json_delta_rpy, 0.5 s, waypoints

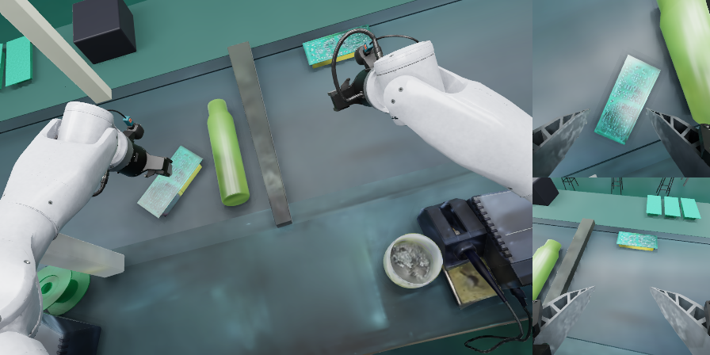R 564 -208 182, 58 7 -81, 14 -99 1, 82. L 559 271 78, 13 -4 -99, -38 -93 -1, 82. Camera 141 -47 857, 39 8 -92, -21 -96 -17

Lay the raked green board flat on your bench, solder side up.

{"left": {"position": {"x": -1.3, "y": -9.0, "z": 6.8}, "rotation": {"roll": 0.3, "pitch": 1.7, "yaw": -20.5}, "grip": 1.00}}
